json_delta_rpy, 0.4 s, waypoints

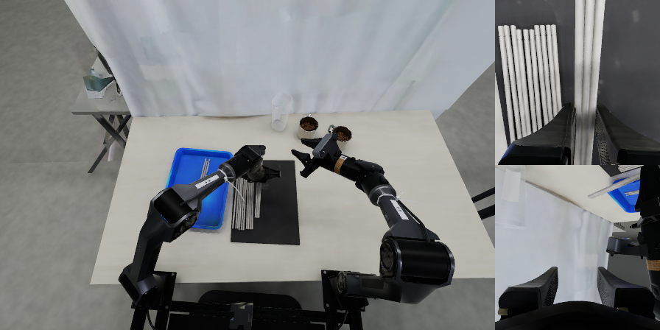R 388 -169 256, 64 68 -35, -75 66 -8, 44. L 358 -42 89, 17 -15 -97, -10 -99 14, 17. Camera -39 -18 928, 48 2 -88, 0 -100 -2

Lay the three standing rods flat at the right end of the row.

{"right": {"position": {"x": -0.5, "y": 0.5, "z": 1.0}, "rotation": {"roll": -0.5, "pitch": 0.1, "yaw": 0.1}}, "left": {"position": {"x": -22.0, "y": 9.9, "z": -62.0}, "rotation": {"roll": 9.8, "pitch": 11.1, "yaw": 4.0}, "grip": 0.11}}
